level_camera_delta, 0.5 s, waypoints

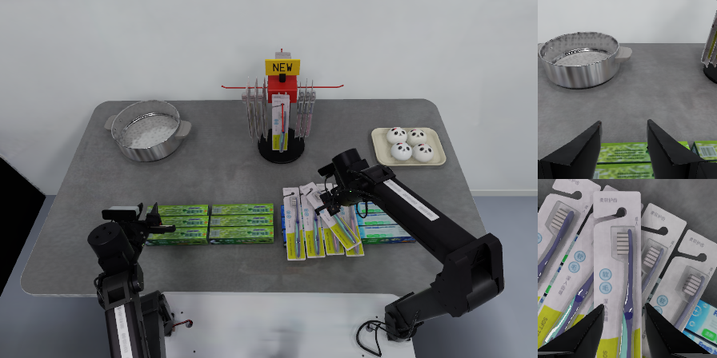R 165 793 452, -17 93 31, 87 0 49, 30. L -317 710 397, 2 35 94, 100 0 -2, 33. Camera 918, -2 83 56, 100 2 0

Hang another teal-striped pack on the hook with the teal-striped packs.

R493545512497498500499 L500500500500500500501
